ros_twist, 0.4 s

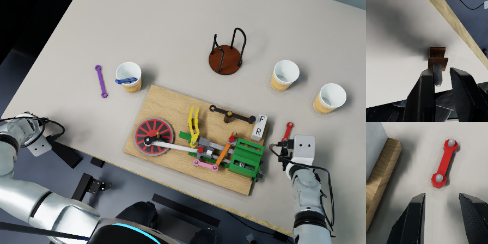R 399 -211 49, 69 28 -67, 38 -92 1, 28. L 166 475 27, 28 40 -87, -82 58 0, 15. Camera 61 -52 944, 30 14 -94, 43 -90 0

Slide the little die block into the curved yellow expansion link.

right_twist: {linear: {x: 0.000, y: 0.000, z: 0.000}, angular: {x: 0.00, y: 0.00, z: 0.00}}
right_gripper: {position: 0.028}
left_twist: {linear: {x: 0.000, y: 0.000, z: 0.000}, angular: {x: 0.00, y: 0.00, z: -0.01}}
left_gripper: {position: 0.000}
